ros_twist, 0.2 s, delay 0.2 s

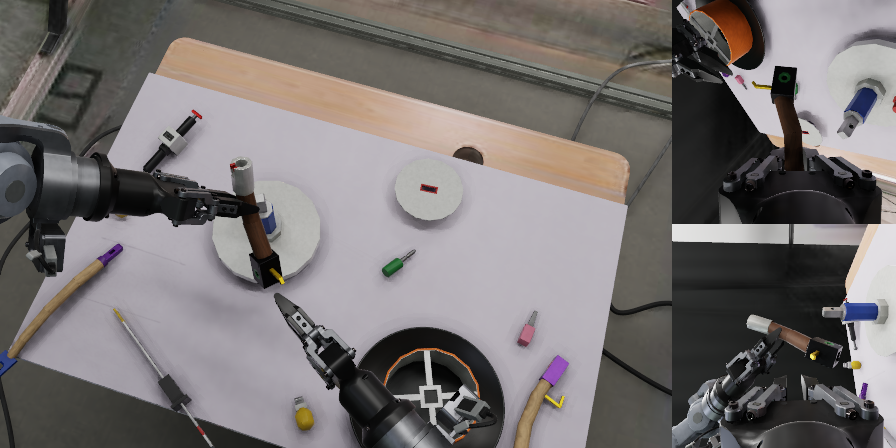R 357 163 199, 51 86 -1, 0 -2 -100, 16. L 453 241 216, 40 -71 -59, 40 71 -58, 20. Camera 156 30 983, 37 12 -92, 32 -95 0

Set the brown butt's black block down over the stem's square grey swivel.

right_twist: {linear: {x: 0.000, y: 0.000, z: 0.000}, angular: {x: 0.00, y: 0.00, z: 0.00}}
right_gripper: {position: 0.017}
left_twist: {linear: {x: 0.087, y: 0.019, z: 0.080}, angular: {x: 0.16, y: -0.83, z: -0.82}}
left_gripper: {position: 0.000}
